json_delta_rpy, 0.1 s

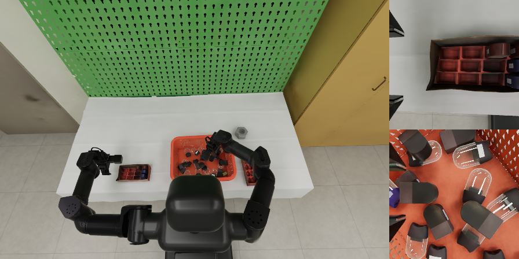R 513 -113 105, 5 -3 -100, 55 83 1, 54. L 379 576 154, 0 0 -100, -100 -3 0, 75. Camera -89 -21 1403, 53 3 -85, 1 -100 -2

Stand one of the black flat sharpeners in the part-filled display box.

{"right": {"position": {"x": 0.7, "y": 0.4, "z": -2.0}, "grip": 0.51}}
